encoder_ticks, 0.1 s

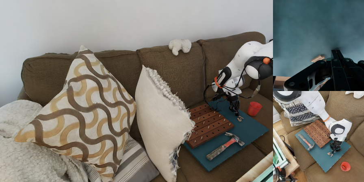R joints 0 85 -31 -74 17 125 136, 448 -314 61, -54 -19 -82, 32 -95 1, 4. Camera 1 733 880, 70 -37 -60, -43 -90 5
2046,3020,1693,1201,2238,3468,3591,4

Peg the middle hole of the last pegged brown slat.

2069,2885,1718,1019,2247,3556,3490,0
